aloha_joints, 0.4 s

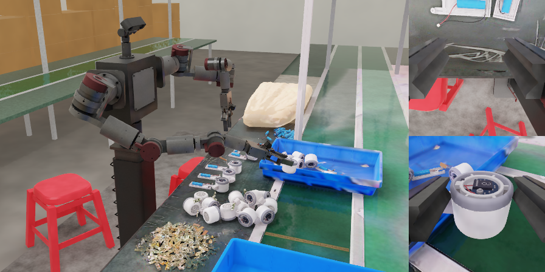R joints 152 -91 -100 -33 27 26 -16, 722 -30 159, 81 46 -37, 49 -87 0, 56. L joints 13 45 -23 -119 -84 102 -88, 335 355 139, 7 1 -100, 1 -100 -1, 51. Camera 932 -1681 863, -32 88 -34, 94 34 0
[0.231, 0.788, -0.403, -2.082, -1.471, 1.783, -1.534, 0.62, 2.655, -1.596, -1.738, -0.582, 0.464, 0.450, -0.275, 0.68]

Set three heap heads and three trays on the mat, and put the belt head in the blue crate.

[0.231, 0.788, -0.403, -2.082, -1.471, 1.783, -1.534, 0.64, 2.651, -1.643, -1.769, -0.588, 0.498, 0.439, -0.306, 0.31]
